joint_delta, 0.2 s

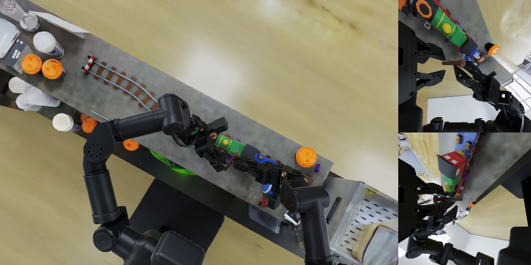R joints -122 -40 114 -83 53 -60 -31, 449 -27 221, -11 79 -60, -60 43 67, 15. L joints 70 138 82 -88 125 65 -23, 405 -4 195, -20 -79 -58, -62 -35 70, 32. Camera 389 102 1438, 6 4 -100, 52 -85 0

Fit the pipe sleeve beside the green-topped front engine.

R501500500499498501499485 L484487504517474528468499
